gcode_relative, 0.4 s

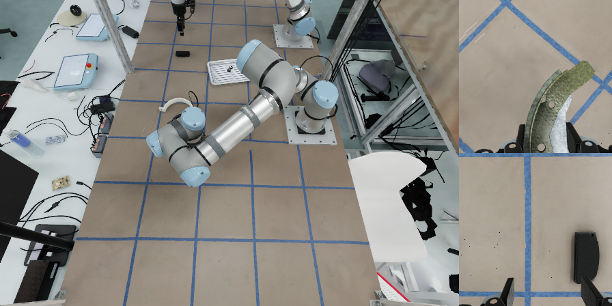R 714 -221 114, -1 0 -100, -1 100 0, 70. L 597 604 115, 17 -19 -97, -74 -68 0, 43. Camera 453 1113 1007, -3 -49 -87, -100 -1 4

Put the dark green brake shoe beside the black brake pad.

T2 G91 G1 X33.1 Y-55.7 Z-9.8 A0.7 B1.4 C3.8 S3.1
